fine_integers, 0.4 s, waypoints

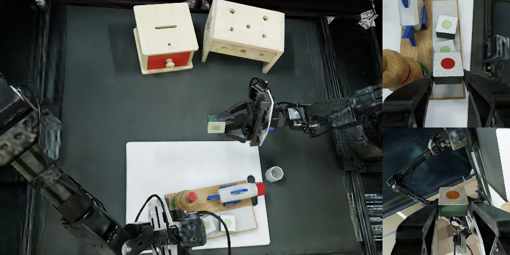R -11 5 176, -3 99 -10, -39 -10 -91, 36. L -231 72 82, 10 -71 -70, -99 -14 -1, 35. Camera -252 200 863, 32 -18 -93, -6 -98 17
-1106,455,17643,-16525,3146,3251,3576,-23083,7161,8239,18845,-16500,8021,3546

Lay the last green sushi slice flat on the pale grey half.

-1091,475,17669,-16517,3148,3244,2470,-23141,7442,6994,19041,-16506,7864,2455
